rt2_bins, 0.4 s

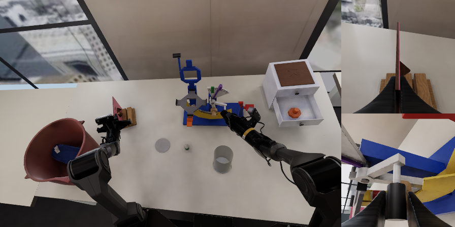R 439 -49 131, 76 60 -25, 0 -40 -92, 19. L 428 482 122, 89 31 -33, 33 -94 0, 4. Camera -6 1 892, 50 22 -84, 12 -98 -18

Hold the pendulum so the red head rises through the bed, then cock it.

0 127 129 128 129 128 129 255 128 129 129 128 128 128 255
